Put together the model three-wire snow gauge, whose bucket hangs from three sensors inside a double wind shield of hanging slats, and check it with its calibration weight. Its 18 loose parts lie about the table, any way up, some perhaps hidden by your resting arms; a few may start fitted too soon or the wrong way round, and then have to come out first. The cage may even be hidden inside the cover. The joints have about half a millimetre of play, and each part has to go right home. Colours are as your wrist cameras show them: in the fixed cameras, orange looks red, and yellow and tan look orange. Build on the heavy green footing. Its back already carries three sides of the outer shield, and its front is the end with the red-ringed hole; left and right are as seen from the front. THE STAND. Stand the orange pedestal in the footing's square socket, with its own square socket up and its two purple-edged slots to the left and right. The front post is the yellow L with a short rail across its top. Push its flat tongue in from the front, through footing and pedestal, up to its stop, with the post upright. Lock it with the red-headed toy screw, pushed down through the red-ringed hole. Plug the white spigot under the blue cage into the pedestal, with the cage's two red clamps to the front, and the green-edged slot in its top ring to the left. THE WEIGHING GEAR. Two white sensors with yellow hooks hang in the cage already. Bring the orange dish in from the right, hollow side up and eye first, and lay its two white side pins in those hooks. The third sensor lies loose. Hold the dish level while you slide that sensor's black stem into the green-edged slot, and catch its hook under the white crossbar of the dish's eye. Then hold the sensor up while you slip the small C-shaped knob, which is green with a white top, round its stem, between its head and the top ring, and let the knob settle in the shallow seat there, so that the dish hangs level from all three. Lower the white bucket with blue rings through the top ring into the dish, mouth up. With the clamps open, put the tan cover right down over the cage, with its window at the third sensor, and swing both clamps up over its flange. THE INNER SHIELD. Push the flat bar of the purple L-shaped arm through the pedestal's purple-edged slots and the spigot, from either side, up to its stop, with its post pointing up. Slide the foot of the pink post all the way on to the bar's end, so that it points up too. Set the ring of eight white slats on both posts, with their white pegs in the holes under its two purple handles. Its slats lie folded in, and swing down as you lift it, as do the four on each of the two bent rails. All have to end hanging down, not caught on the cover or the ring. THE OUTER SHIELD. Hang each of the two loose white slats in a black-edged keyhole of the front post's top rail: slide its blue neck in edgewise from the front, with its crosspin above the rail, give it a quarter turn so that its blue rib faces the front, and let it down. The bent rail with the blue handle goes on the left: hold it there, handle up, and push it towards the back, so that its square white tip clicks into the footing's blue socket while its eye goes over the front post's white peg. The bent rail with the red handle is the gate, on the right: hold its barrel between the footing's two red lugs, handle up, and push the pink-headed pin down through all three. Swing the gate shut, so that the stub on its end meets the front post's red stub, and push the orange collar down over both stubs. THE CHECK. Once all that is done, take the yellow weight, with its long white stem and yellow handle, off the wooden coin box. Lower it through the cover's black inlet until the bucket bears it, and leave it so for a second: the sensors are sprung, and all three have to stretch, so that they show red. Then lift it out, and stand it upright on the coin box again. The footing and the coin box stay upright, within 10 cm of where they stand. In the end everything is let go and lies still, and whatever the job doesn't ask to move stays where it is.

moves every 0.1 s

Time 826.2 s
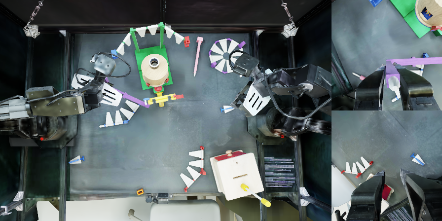C584 R552653274466594494564528571024 L449671293507589545590513459010

R500497510510494502500 L482514514502490504491
R499498508508496501500 L484513511502492504491
R499497508508496501500 L484513511502492505491
R500497509508495501500 L483514511502491505491
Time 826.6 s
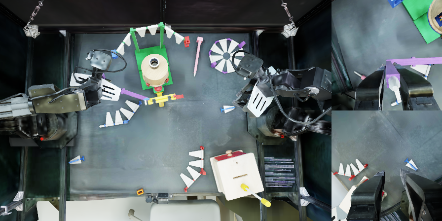C584 R553651276464593501559522577024 L445673296502588547594514469010

R500496510509495502500 L481514513502490505491
R499496510510495502500 L480514513502490505491
R498497509508496501500 L482512511502492504491
R499496509509495501500 L484513509502490503491
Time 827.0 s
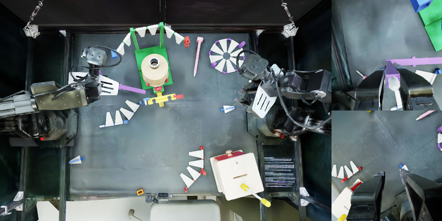C584 R554649278461592508554516583024 L441676300496588548597515482010

R500494510510494502500 L485514508502489502491
R500493511511494502500 L486515509503489502491
R500495510509495501500 L486514508502491503491
R499495509509495501500 L490513505502492502491
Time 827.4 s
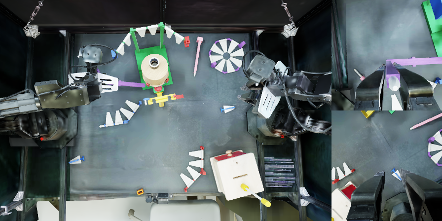C584 R555646280457589515547508588024 L439678302492587549599512495010

R499496509508496500500 L493513502502492501491
R499495509508496500500 L495513501502493501491
R499495508508497501500 L496512501502494500491
R498495508507497501500 L497511501501495500491
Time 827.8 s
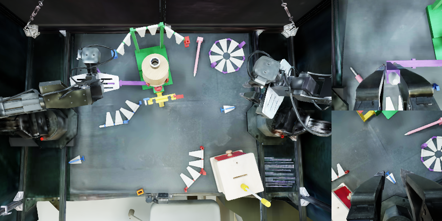C584 R556644282455587520543501590024 L439681302490586549600509505010

R498496507507497501500 L497510501501495501491
R497498507505498500500 L496508501501497502491
R497500505503498499500 L496508500501498502491
R496501505 L497508500501497501491
